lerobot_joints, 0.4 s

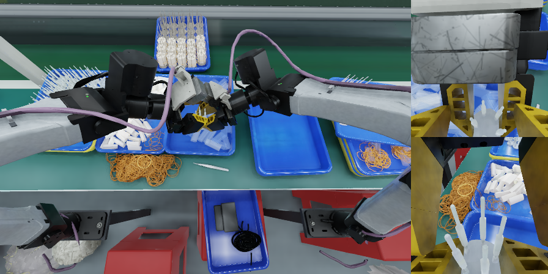R joints 40 115 79 -11 -56 -38, 279 14 153, -23 88 -41, 97 24 -3, 28. L joints -45 95 66 -6 25 16, 283 18 193, 22 -82 -52, -96 -27 1, 55. Camera 58 10 576, 37 -1 -93, -1 -100 1
{"right_j1.pos": 40.2, "right_j2.pos": 114.5, "right_j3.pos": 79.5, "right_j4.pos": -11.0, "right_j5.pos": -55.6, "right_j6.pos": -38.3, "right_grip.pos": 30, "left_j1.pos": -44.9, "left_j2.pos": 95.3, "left_j3.pos": 66.4, "left_j4.pos": -6.3, "left_j5.pos": 25.5, "left_j6.pos": 15.8, "left_grip.pos": 59}

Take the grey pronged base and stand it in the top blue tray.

{"right_j1.pos": 34.8, "right_j2.pos": 109.0, "right_j3.pos": 72.6, "right_j4.pos": -10.0, "right_j5.pos": -56.8, "right_j6.pos": -40.6, "right_grip.pos": 25, "left_j1.pos": -40.1, "left_j2.pos": 89.5, "left_j3.pos": 63.5, "left_j4.pos": -14.3, "left_j5.pos": 30.3, "left_j6.pos": 23.3, "left_grip.pos": 60}
